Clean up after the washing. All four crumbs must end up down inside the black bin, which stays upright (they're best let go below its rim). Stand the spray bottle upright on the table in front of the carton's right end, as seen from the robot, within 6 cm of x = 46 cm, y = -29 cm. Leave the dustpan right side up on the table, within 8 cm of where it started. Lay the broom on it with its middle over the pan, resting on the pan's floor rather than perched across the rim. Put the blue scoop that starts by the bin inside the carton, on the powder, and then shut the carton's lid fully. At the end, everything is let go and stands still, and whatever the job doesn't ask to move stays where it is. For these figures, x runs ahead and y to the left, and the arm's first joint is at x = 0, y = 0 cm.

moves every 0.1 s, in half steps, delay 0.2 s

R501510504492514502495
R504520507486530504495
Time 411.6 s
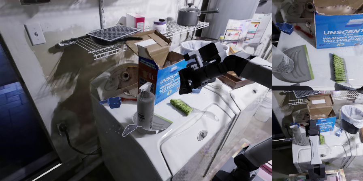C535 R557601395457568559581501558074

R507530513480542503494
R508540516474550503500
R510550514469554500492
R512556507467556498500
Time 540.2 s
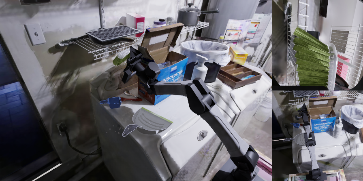C535 R490577458433450555526415454057

R501510502
R501506502
hold
hold
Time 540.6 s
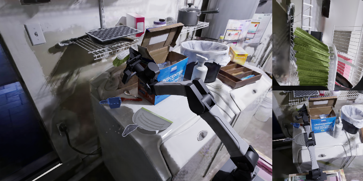C535 R490579459432451555525414455057

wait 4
R484526502490502494490
R468550502479504491490
R447570495469504485490
R432582487466504482490
R445566487472502487490
R447552479476500486490
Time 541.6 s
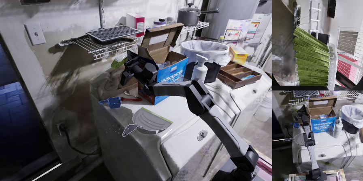C535 R484586458430461560520409464057

R452538473479498485490
R457524470484496488490
R452510459485496489490
R445500446486496493490
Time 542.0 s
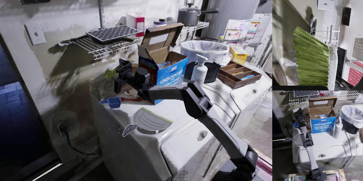C535 R473597452425477562511403476057

R438490437486496495490
R438476429489496497490
R445470430489496499490
R450474434487498499490
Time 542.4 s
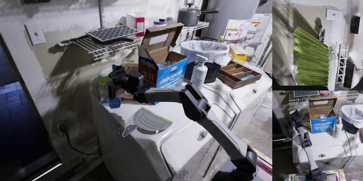C535 R464600443421484559507402483057

R470476456490502501490
R500474452487500499490
R524478442483498498490
R539480428478496495490
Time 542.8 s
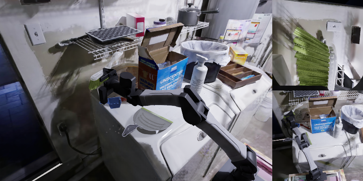C535 R455601432418489557505401488057

R557446423479494499490
R565410415483492506490
R571396414486490510490
R556400436491492513490
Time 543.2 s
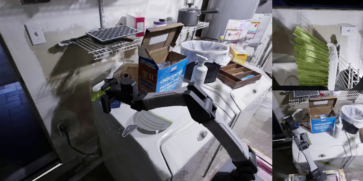C535 R461612422417508555493400503057

R552420439490492509490
R553448433485488504490
R561472418481486497490
R545466428484486500490
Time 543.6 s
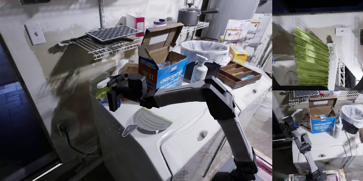C535 R471605413416511552493401511057

R548458430482488503490
R556458430478490502490
R570468426473490499490
R577474429464496497490
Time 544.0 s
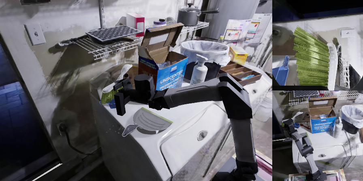C535 R477605405414519548489402519057

R579482432457502495490
R579496445452508492490
R581510452448514491490
R580524465447518487490
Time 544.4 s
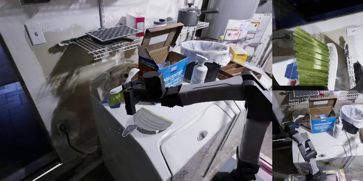C535 R487603397416530545487408536057

R582528473447522485490
R580520481449526486490
R575504487452528490490
R576484497455532495490
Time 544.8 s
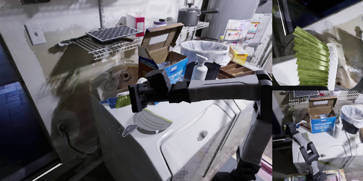C535 R497613391424550541482423561057

R574478499456532497490
R574484497455532495490
R573492494455530493490
R567500489452528492490
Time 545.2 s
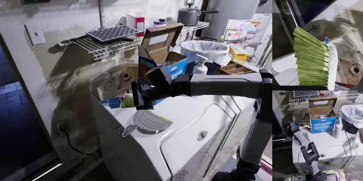C535 R506616393435564541489439578057

R564512485452528490490
R562524486451528486490
R560538484449526480490
R558544485450524476490
